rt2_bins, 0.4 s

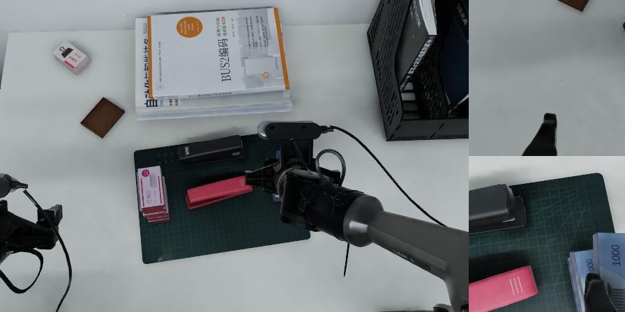R 280 -112 95, 49 -3 -87, -4 -100 1, 33. L 198 277 176, 61 -7 -79, -11 -99 0, 75. Camera -3 -10 854, 38 -2 -93, -3 -100 0

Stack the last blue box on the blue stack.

0 128 128 128 128 128 128 186 128 128 128 128 128 128 69
